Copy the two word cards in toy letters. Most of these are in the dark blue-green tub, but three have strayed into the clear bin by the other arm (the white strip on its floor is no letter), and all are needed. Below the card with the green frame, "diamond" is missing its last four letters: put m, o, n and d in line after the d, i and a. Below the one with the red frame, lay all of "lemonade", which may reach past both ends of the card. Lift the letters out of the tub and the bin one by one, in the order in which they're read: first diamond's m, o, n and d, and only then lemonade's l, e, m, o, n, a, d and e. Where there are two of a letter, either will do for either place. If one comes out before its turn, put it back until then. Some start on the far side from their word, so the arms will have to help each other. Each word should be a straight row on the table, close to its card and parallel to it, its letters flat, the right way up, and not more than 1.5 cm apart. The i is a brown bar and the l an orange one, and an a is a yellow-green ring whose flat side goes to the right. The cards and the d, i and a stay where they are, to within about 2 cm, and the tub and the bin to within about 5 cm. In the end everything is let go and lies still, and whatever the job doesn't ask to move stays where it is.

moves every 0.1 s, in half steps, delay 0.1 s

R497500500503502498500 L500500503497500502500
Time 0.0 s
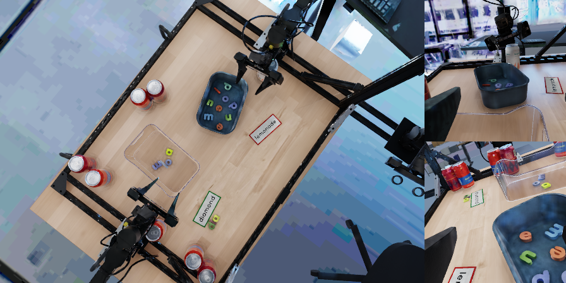C584 R529766324447520418424531557080 L463758241558501581581508442080

R496500498504502495500 L498502504494500505500
R488494494513508483500 L495502514481500514500
R479492491523514471500 L493506525469500525500
R467484485534520458500 L488508538451500538500
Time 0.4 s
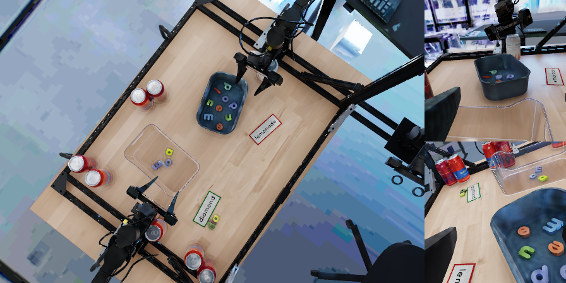C584 R527766324446529421428533561080 L463758243558512581580508441080

R458486483543526447500 L484512543438502547500
R456488480547528442500 L482510547432502549500
R456490480547530439500 L482510547430502550500
R457496482549530438500 L482512547430502553500
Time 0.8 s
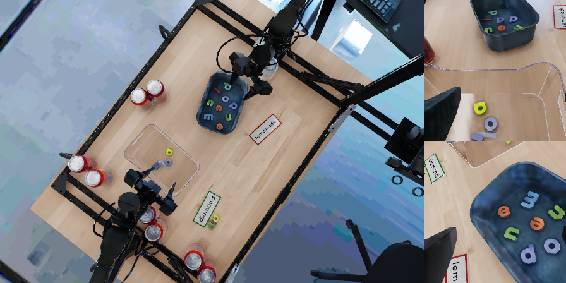C584 R520764321452570446454533583080 L460760251547561563577507436080

R457498482549528438500 L481512548429502556500
R460500482547528442500 L481510546433502551500
R463502483545526446500 L482508543438502547500
R471502487534520458500 L485506533451502538500
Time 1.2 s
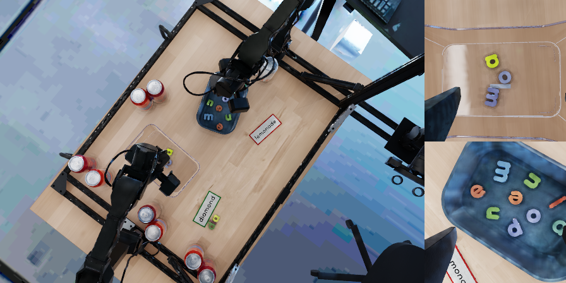C584 R511763317481597483483514597080 L456763260518595524574502433080

R479502491525516467500 L488504524462500530500
R488502494514508482500 L493504515477500516500
R496502498507504490500 L497502510490500507500
L498502504
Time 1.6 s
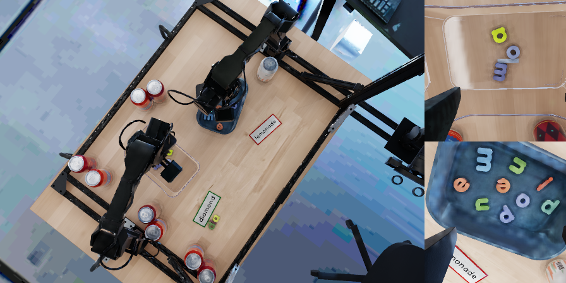C584 R508764315500600500494500600080 L454763264501600501573500432080

hold
hold
hold
hold
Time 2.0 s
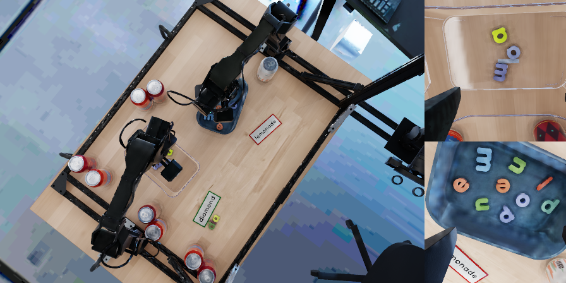C584 R508764315501600500494500600080 L454763264501600500573499432080

L497510500
L495518496
L481560487
L469596481498500501500
L462626475497500502460
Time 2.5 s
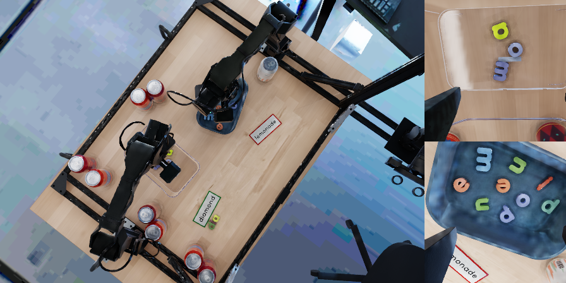C584 R508764315501600500494500600080 L452768263501600500573499432080

L464632477498500501460
L473614483498500501464
L486588491500500500483
L497550500500500500494
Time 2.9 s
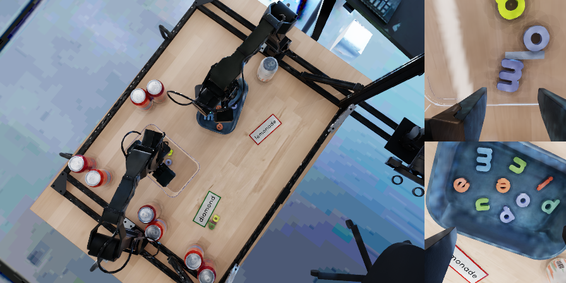C584 R508764315501600500494500600080 L445795259500600499573499432036

L500526500
L500508503
hold
hold
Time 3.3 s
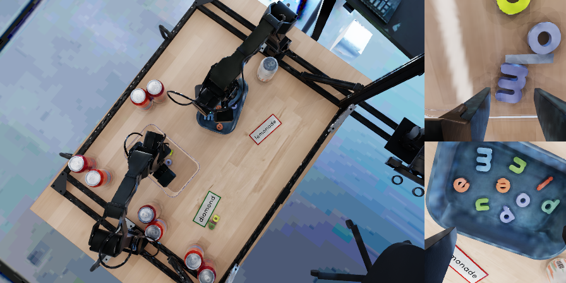C584 R508764315501600500494500600080 L445800258500600498573499432033

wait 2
L502504499
L502508499
L500510497501500502500
L500508497
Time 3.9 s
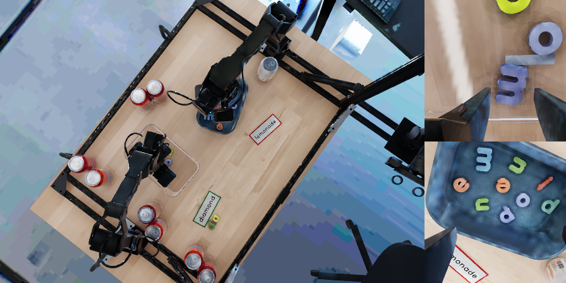C584 R508764315501600500494500600080 L445801258500600498573499432033

L502510499
L500510500
L500508500
L500508500
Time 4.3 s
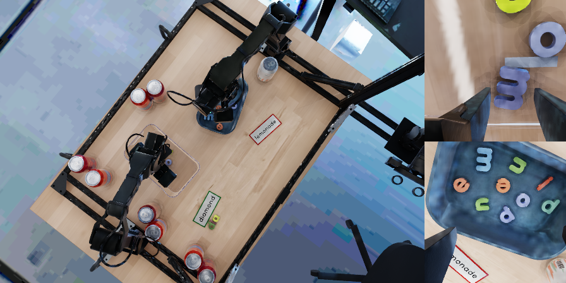C584 R508764315501600500494500600080 L445803258499600499573500432033

L500510500
L500508500
L500506500
L500506500
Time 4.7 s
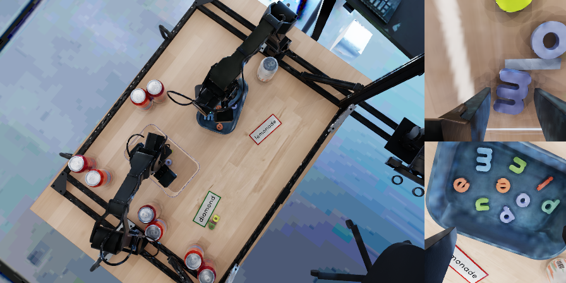C584 R508764315501600500494500600080 L445804258499600499573500432033

L500508500
L500510497
L500500500
hold
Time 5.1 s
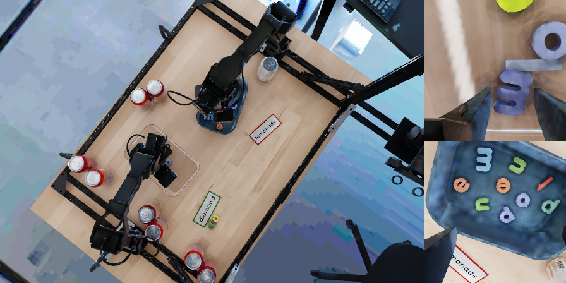C584 R508764315501600500494500600080 L445804258499600500573500432032

hold
hold
L500500500500500500482
L502500499500500500482
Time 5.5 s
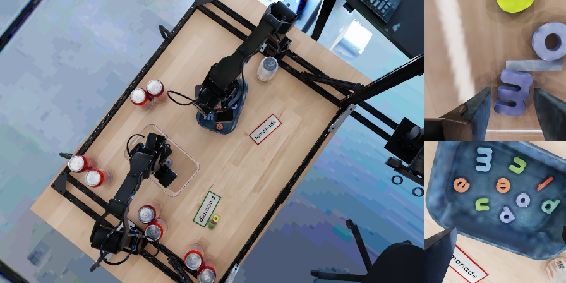C584 R508764315501600500494500600080 L445804258499600499573500432032

L502500499502500499489
L502502499500500500492
L500502500500500500492
L500500500500500500492
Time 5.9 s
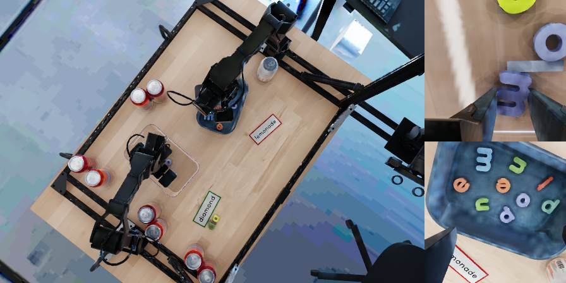C584 R508764315501600500494500600080 L445804258499600500573501432023

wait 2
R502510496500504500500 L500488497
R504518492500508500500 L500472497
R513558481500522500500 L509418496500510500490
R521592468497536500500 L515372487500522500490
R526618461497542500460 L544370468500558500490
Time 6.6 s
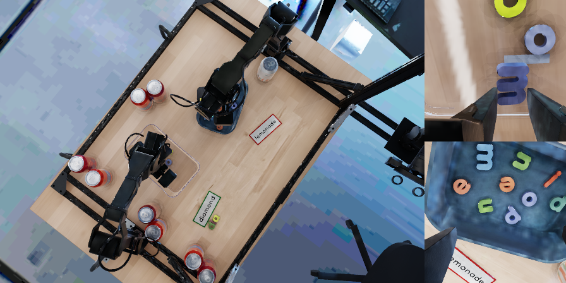C584 R510772313501600500504500600080 L446794258499600500571501429018

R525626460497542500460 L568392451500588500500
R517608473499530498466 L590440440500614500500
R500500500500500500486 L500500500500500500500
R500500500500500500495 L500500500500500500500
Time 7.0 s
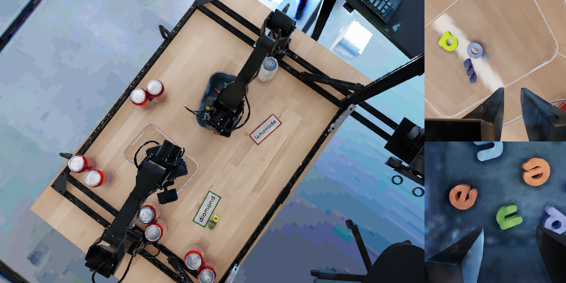C584 R514792306500600499527501596037 L458777250500600499525499403012

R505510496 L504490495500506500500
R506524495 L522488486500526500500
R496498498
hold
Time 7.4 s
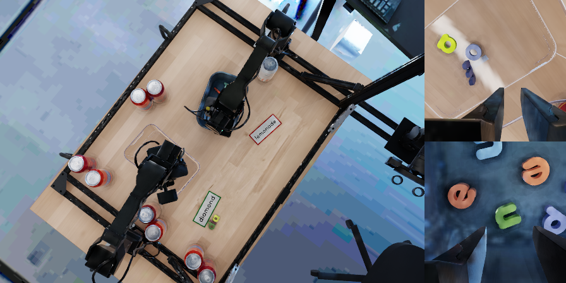C584 R515792307500600499527500596035 L458776250500600499525499403012

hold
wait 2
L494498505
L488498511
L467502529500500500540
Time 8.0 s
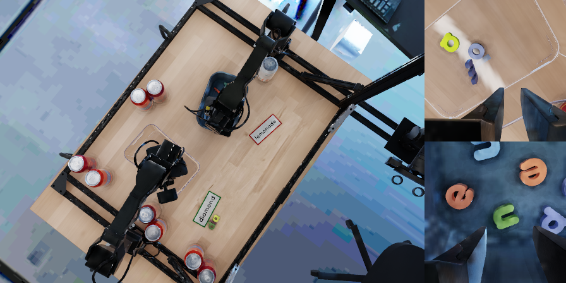C584 R515792307501600500527500596035 L457776251499600500526500403012

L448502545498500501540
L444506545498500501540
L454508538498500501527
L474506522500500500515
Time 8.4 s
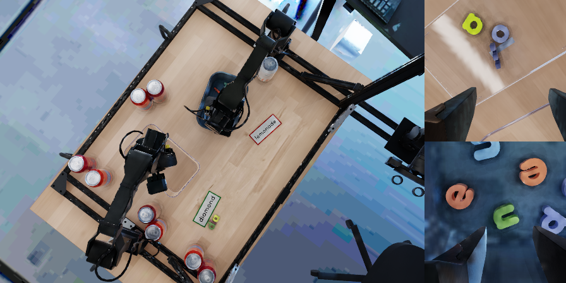C584 R515792307501600500527500596035 L448777258499600499526499403060

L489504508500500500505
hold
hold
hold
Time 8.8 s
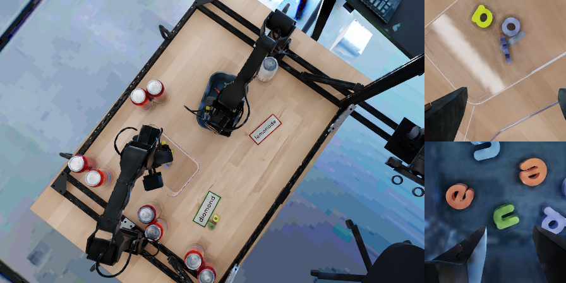C584 R515792307501600500527500596035 L446778260499600499525499403069

hold
L502510499500492500500
L506518498500484500500
L517546493500454500460
L525568490500432500460
L522572489499438498460
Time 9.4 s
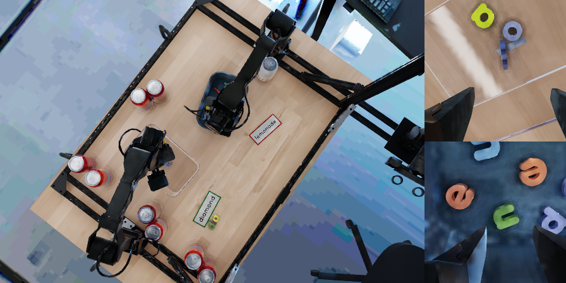C584 R515792307501600500527500596035 L448784259499600498544499410048

L517564493500454497467
L509542496502478499479
L504524499500492500493
L501520502
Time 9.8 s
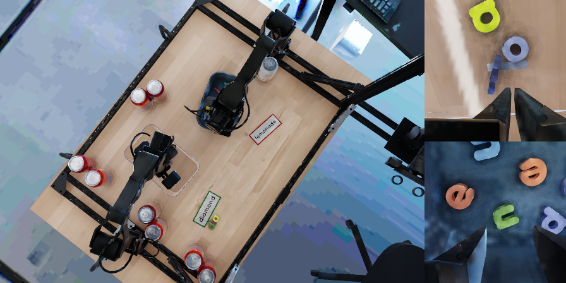C584 R515792307501600500527500596035 L450795258500600499568499427002

L501530502
L498528501
L500520503
L500512500
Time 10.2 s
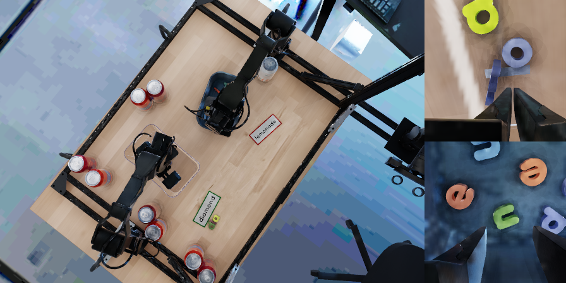C584 R515792307501600500527500596035 L450800257500600498568499426001

L500506500
L496502505
L494500509
L492498513
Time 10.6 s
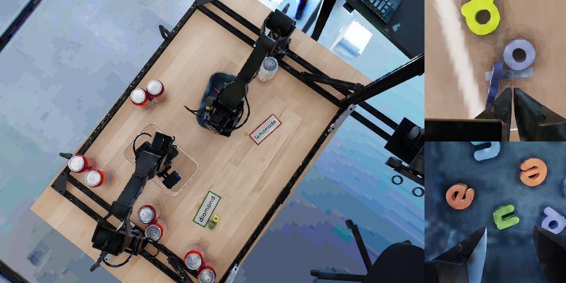C584 R515792307501600500527500596035 L450801258500600498568499426001

L492498513
L494500512
L494500512
L494500512
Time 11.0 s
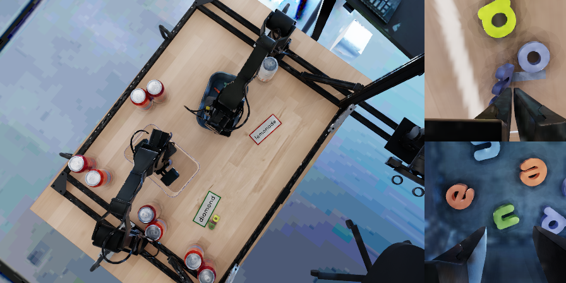C584 R515792307501600500527500596035 L449801260500600498568499426001

L492500513
L496488508500500500529
L500474503500500500529
L500462500500500500519
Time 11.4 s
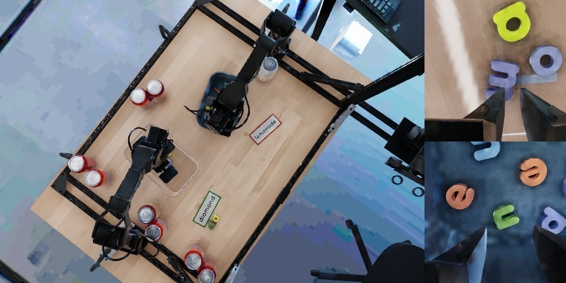C584 R515792307501600500527500596035 L447800262500600499568499426019

L500456500
L500466500
L500478500
L500490500
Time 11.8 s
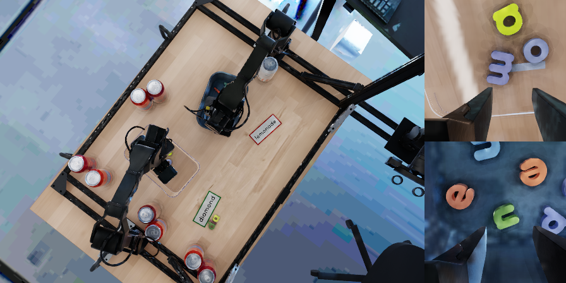C584 R515792307501600500527500596035 L447793262500600498567499426029

L500496500
hold
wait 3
L498500501501494502500
L500500500500486500500
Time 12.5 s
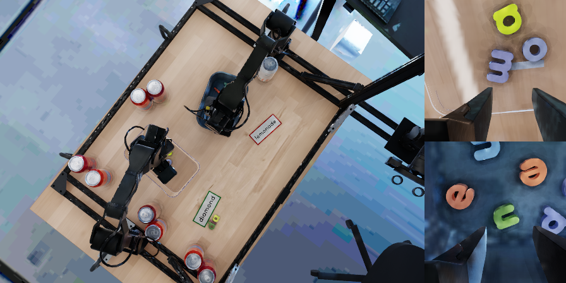C584 R515792307501600500527500596035 L447792262500600498568499426029

L501500502500456500500
L500500503498432501500
L498500504500404503500
L498500501500390503500
